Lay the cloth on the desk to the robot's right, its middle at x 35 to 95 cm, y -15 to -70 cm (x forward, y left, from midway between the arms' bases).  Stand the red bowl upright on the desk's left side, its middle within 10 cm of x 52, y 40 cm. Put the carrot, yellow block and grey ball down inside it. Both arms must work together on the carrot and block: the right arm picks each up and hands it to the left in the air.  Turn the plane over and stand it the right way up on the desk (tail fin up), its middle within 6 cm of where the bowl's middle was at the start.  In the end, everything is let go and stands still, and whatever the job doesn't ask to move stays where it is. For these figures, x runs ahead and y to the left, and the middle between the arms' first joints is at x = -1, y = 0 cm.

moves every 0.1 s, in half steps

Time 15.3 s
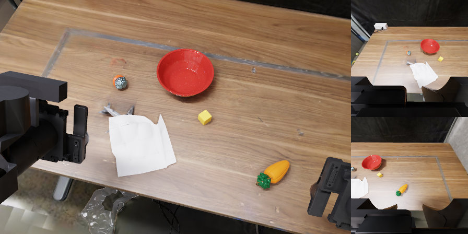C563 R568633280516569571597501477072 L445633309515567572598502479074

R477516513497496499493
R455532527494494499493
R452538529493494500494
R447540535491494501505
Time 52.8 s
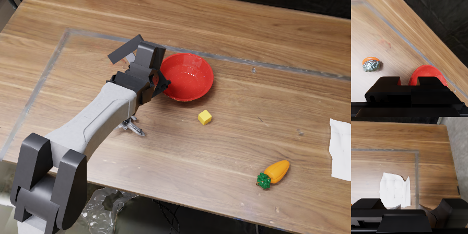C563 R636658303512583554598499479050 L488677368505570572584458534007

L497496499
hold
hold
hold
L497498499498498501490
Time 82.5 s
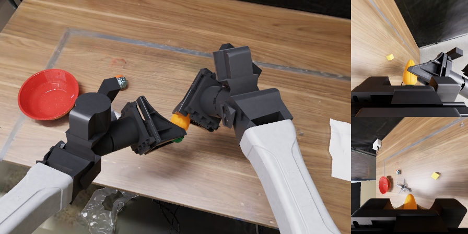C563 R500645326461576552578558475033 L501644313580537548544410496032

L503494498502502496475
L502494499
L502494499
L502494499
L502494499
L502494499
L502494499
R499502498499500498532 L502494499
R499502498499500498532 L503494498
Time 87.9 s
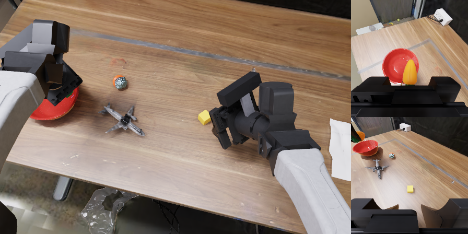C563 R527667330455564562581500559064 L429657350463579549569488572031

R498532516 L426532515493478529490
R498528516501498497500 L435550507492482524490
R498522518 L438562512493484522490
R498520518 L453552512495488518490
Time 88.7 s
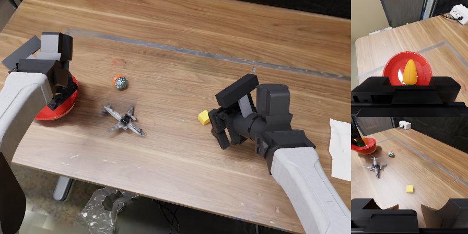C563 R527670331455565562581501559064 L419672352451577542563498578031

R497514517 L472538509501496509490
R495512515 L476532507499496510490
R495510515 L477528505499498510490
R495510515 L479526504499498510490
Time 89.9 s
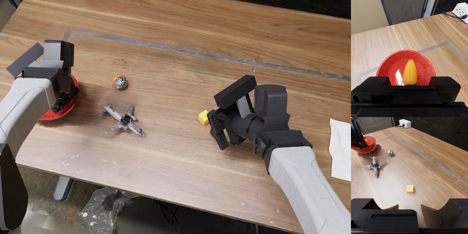C563 R527672331455565561581501559064 L418678355451576543562496578031

R499498513 L483508497497498509490
R499498513 L483508497497498509490
R499500513 L485508495496500508490
R499498513 L485506495497500507490
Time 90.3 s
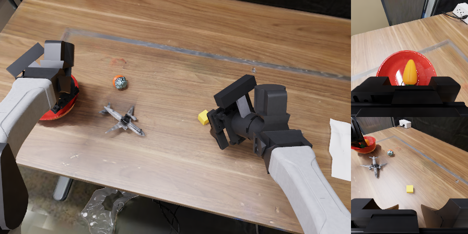C563 R527672332455565561581501559064 L418678355450575543562496579031

R500500512 L486506497497500507490
R499500510 L485506495497498507490
R501502509 L487506494497498507490
R501502509 L487506494496498505490
R501502509 L487506494496498505490
R501502509 L487506494496498505490
R501502509 L487506494496498505490
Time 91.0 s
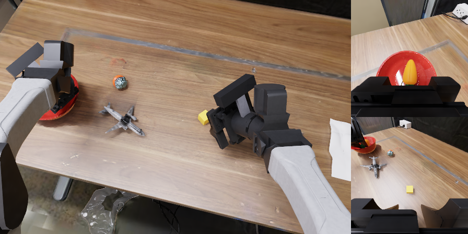C563 R527672332455565561581500559064 L417678355450575543562496579031

R500502507 L489506495496500505490
R502502506 L489506495496500505490
R501500504 L492504496
L495502496
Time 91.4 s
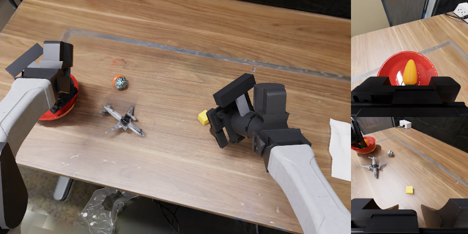C563 R526672333455565561580500559064 L417679355449575542562497579031

L495502496
L496502498
L496504498
L496504498
L498502497
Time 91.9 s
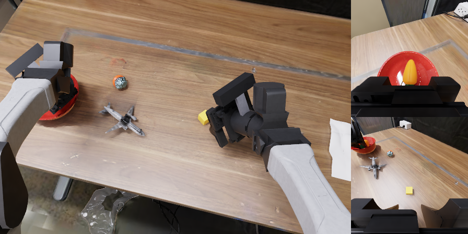C563 R526672333455564562580500559064 L416679354449575542562498579031

hold
hold
hold
hold
hold
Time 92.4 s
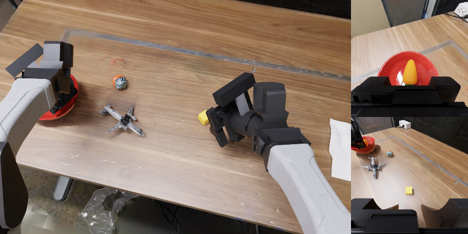C563 R527672333455565562581499559064 L416679354449575542562499579031

L499502498498500501518
L499502498498500501518
L499502498498500501517
hold
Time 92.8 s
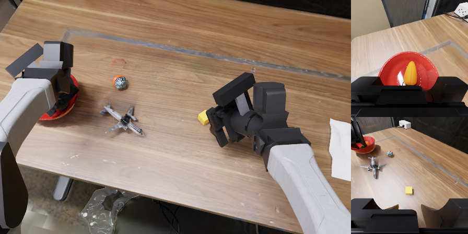C563 R527672333455565562581499559064 L416679354448575542562499579049

hold
hold
hold
R488518515 L502470499502500499500
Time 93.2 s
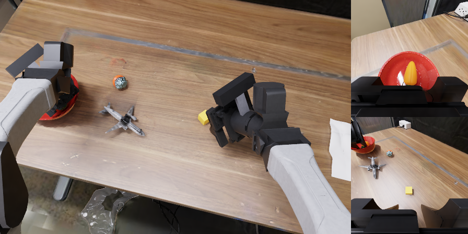C563 R527672333455565562581499559064 L416679354448575541562499579049

R475536531 L500440500
R469546540500502500500 L500418500
R466548539 L501406504507500500500
R474534536501506502500 L501410504507500500500
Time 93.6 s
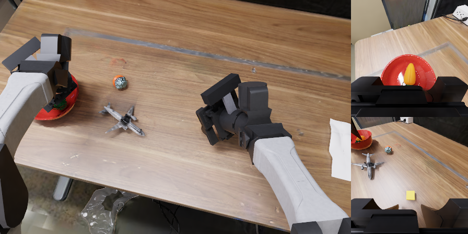C563 R521681338455567559579499561064 L416674355448575541562500579049

R480516539505508504500 L499422496
R486506538505508504500 L499424496
R490502533505508504500 L499426498507500500500
R489504527505506504500 L499430498507500500500
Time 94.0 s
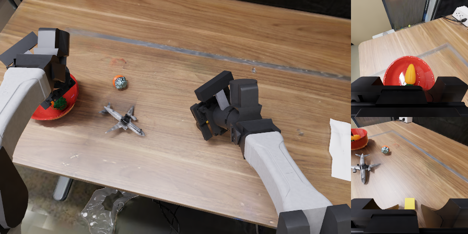C563 R519683343456566561580498560064 L416670354448576540562502579049

R492504517502506503500 L499434498509500499500
R495502511501504504500 L500444500509500499500
R496498508501504504500 L501454502509500499500
R499496506501504504500 L499460503507500500500
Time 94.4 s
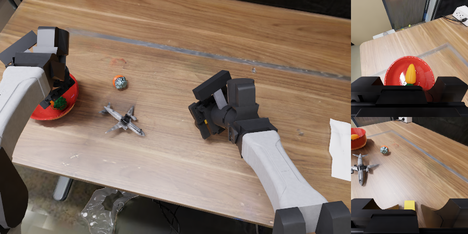C563 R518684344456566561580498560064 L416670354448576539562502579049

R499496506501504504500 L501464504506500498500
R498496504501504504500 L501464504506500498500
R498496504501504504500 L501464504507500500500
R499498503501506504500 L501464504509500499500
R499498503501504504500 L501464504509500499500
R499498503501504504500 L501464504509500499500
R499498503501504504500 L501464504507500500500
R499498503501504504500 L501464504509500499500
R499498503501504504500 L501464504507500500500
R499498503501504504500 L501466504507500500500
R499498503501504504500 L501464504507500500500
R499498503501504504500 L501464504507500500500
L501464504509500499500
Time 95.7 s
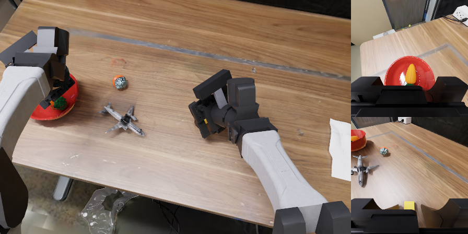C563 R518684344456565562581498559064 L416670354448576539562502579049

L501464504509500499500
L501466504506500498500
R502504499 L501464504506500498500
R502504496 L501464504507500500500
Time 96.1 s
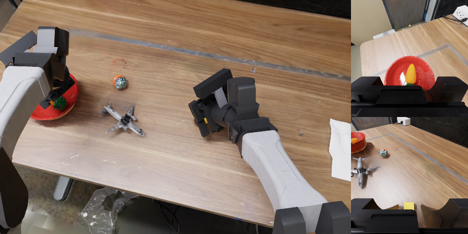C563 R518683345456564563581499558064 L416670354448576539562502579049

R502504496 L501464504509500499500
R502504496499500498460 L501464504509500499500
R502504496499500498460 L501466504509500499500
R502504496499500498460 L501466504509500499500
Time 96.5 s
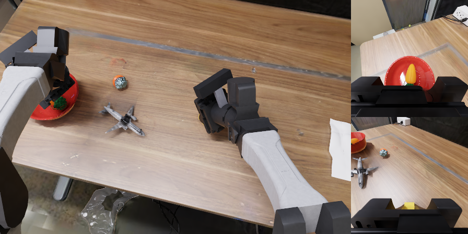C563 R518683345456564563581499558026 L416670354448576539562502579049

R502504496499500498476 L501466504509500499500
R502504496499500498483 L501466504509500499500
R502504496499500498484 L501466504509500499500
R502504496499500498484 L501466504506500498500
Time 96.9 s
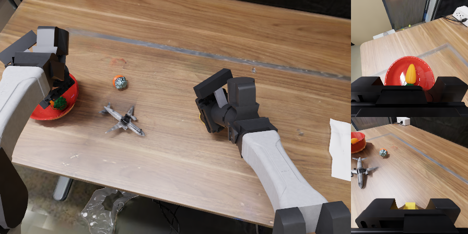C563 R518683345456564563582499558023 L416669354448576539562502579049

R501504494 L501468504506500498500
R499504496 L501476504
R499504496 L501482504
R499504496 L502482503
R499504496 L502482503
R502474492496500505490 L501482504
R504444488492500510490 L501482504
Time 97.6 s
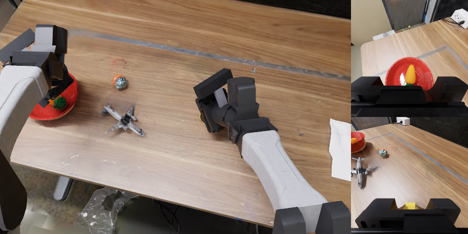C563 R518683345456564563582499558023 L416668354448575540562501579049

R505422485490502514490 L501482504
R500414481480504525490 L526480495512510492514
R498410482475506535490 L552478488520522487514
R495416477471510543490 L572474474527532482506
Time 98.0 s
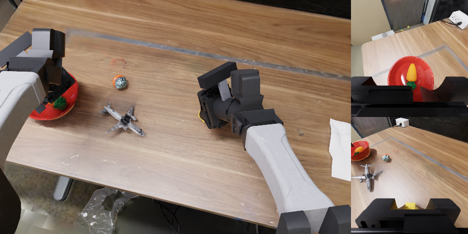C563 R517676344452565559583511555023 L417666350450575544564498577063

R490436466465512545490 L586472477532540479500
R481462453456512546490 L597472484537544476500
R470470448453510548490 L601476486538548475500
R467468450453510548490 L600476484537548476500
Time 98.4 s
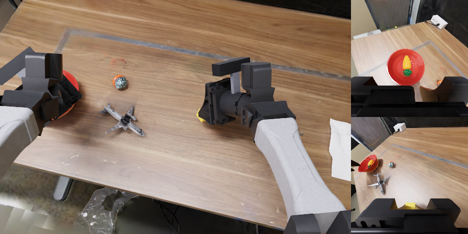C563 R515671340444564553582535545023 L427662342466571561575482563062

R468472452451512546490 L599474483537548476500
R472472454450512545490 L601472482537548476500
R472472454450512545490 L600472477537550476500
R473468455450512545490 L599472473537550476500
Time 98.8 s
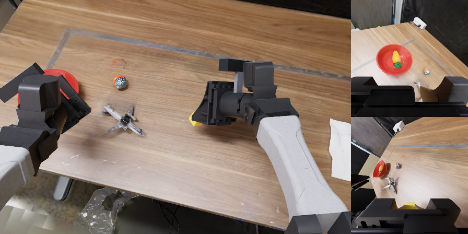C563 R510668335435561545576558531023 L437658336485562577583465544062

R476462456450512545490 L600472470537550476500
R477456458449512543490 L601472467535550477500
R477452462451512542490 L601470465535550477500
R479430464457512540490 L598470464533548478500
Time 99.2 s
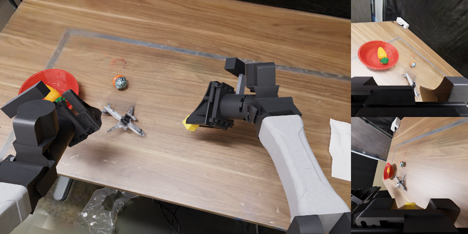C563 R506664331428558538567573515022 L447655331504551586585453523062

R481414464460510538490 L595470462533548478500
R490416471470508531490 L577478471525538484500
R490416473469508530490 L575476468524538482500
R489414476469508533490 L578474463526538481500
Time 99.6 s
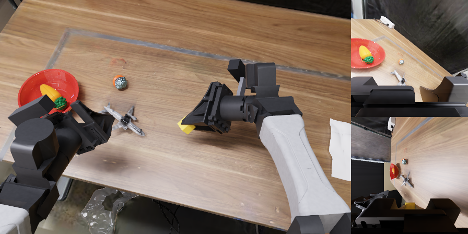C563 R503659327422554531555583495022 L457651325524536590583444500062

R486414476464508533490 L583474452529542479500
R486420476460510534490 L587472450530544480500
R487426477457510533490 L587468450532544479500
R488434479453508534490 L585464451533544478500
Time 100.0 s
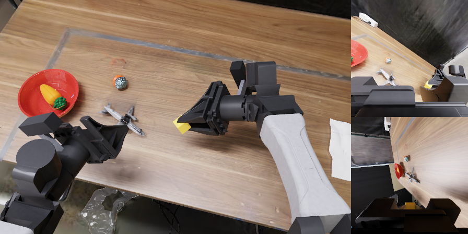C563 R500654325417549527543587477022 L467648319542522588577439478062

R490428478453508534490 L589464446533546478500
R493426478451506535490 L588464444533548478500
R497444481461504528490 L568472455524538482500
R502446482463504524490 L565480460521534484500
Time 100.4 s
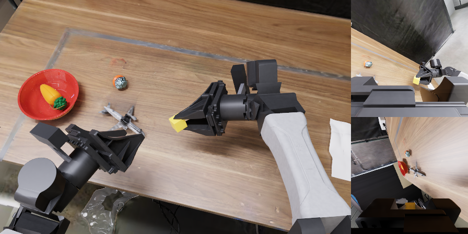C563 R498647323412543521532586459022 L476641313558503582566439456062

R503450483467504522490 L561494465515532486500
R505450485467504522490 L562506464511532488500
R507454488474502519490 L550512467506526491500
R508458487479502516490 L542510477503520493500
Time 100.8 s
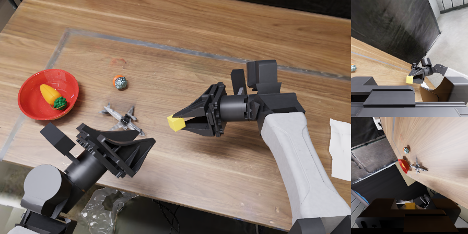C563 R497644322410539518525582449022 L483638311565493575558441444062

R509460489483500514490 L539510486501518494500
R511462491484500513490 L538518492497516495500
R511464491486500512490 L537518495495514496500
R512464492486500512490 L537508497498514497500
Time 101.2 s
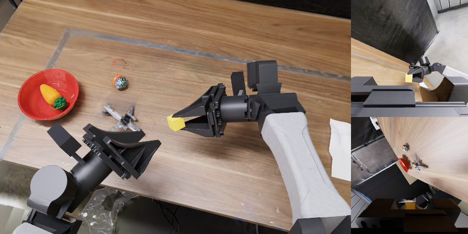C563 R497643321409537516522580444022 L486639310568492573556440442062

R512464492488500510490 L538500499499512496500
R512462492488500510490 L535498503501512494500
R510466493491500508490 L532502501499510496500
R511468495493500507490 L524506501498510497500
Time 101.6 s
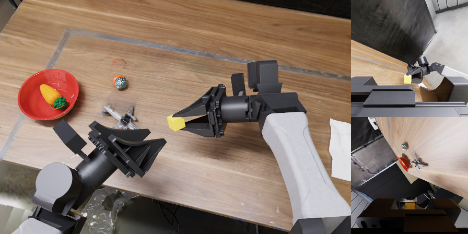C563 R497642321408536515521578441022 L488639311569490572554441440062

R509468496496500508490 L521506498498508497500
R511468498496500508490 L519506497498508497500
R511470498496500508490 L519508497496508498500
R511470498497500507490 L519510497496508498500
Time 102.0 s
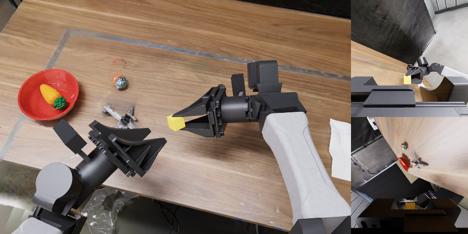C563 R497642321408536515520577440022 L488638311569490572554441440062

R511470498497500507490 L519510497496508498500
R511470498499500506490 L519510497496508498500
R511470498499500506490 L519510497496508498500
R511472498499500506490 L519510497496508498500
R511472498499500506490 L519512497494508499500
R512472497499500506490 L517510496496508498500
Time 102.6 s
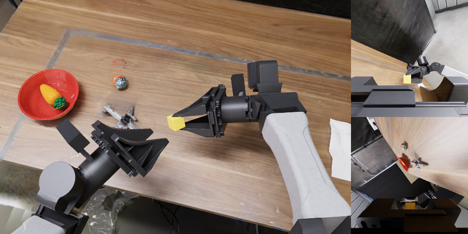C563 R497642321408536515520577440022 L489639311570490571553440440062

R511470498499500506490 L509504496497506499500
R511472498499500506490 L507500496
R511472498499500506490 L507500496
R511472498499500506490 L507502496
R512472497499500506490 L507502496
R511472498499500506490 L507502496
